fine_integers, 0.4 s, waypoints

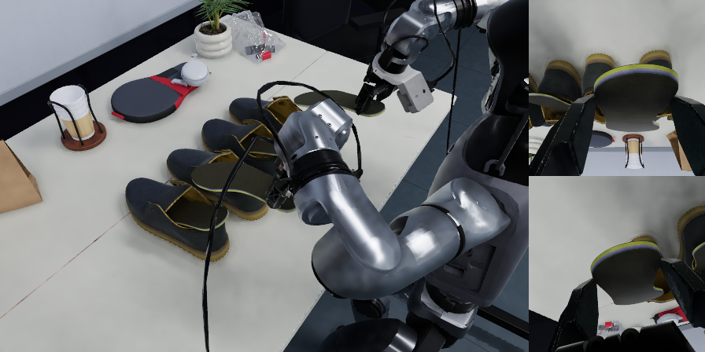R 236 -123 186, 24 -8 -97, 22 97 -3, 55. L 239 165 189, 33 -4 -94, 9 100 -1, 54. Camera 19 521 662, 41 -56 -72, -81 -59 0
23560,-12328,18626,3192,28719,-781,5509,23901,16469,18932,1299,28008,-298,5431

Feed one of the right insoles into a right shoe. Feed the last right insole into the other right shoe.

23854,-10643,19281,2071,29369,-480,1416,22504,11754,19895,1569,28968,-590,1384
